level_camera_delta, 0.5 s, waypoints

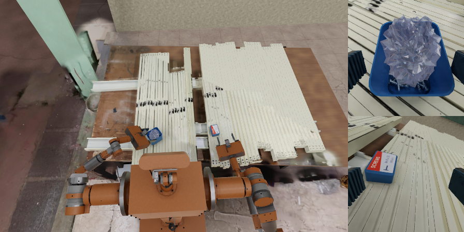R 333 1235 558, -6 33 94, 95 -28 16, 88. L -169 1234 580, 64 64 44, 56 0 -83, 88. Camera 1395, -1 86 51, 100 1 0

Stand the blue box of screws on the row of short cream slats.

R497500499500500500500 L516526508500500499500
